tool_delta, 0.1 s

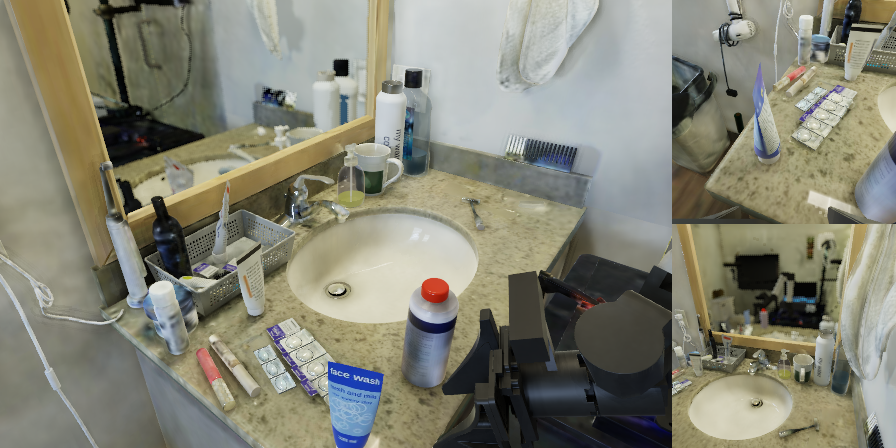R 121 426 311, -87 40 28, 31 -1 95, 74. Camera 495, 0 50 86, 100 1 0

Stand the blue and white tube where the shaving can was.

R505490509498507501501
